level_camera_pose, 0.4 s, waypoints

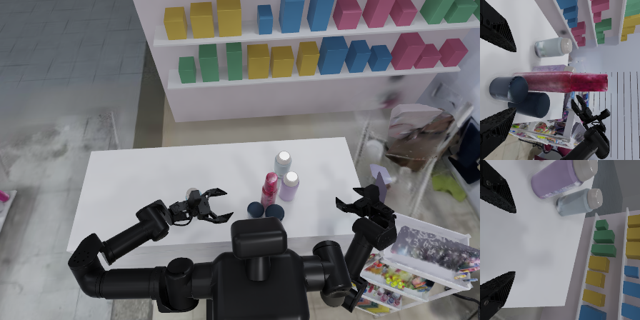R 447 1189 536, -37 57 73, 89 0 46, 95. L -53 1127 462, 89 33 30, 32 -1 -95, 91. Camera 1302, -2 86 52, 100 2 0
R612797384463557573589500546095 L487782365589533530532499405091

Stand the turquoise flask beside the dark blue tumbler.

L453777373586547520523500403090
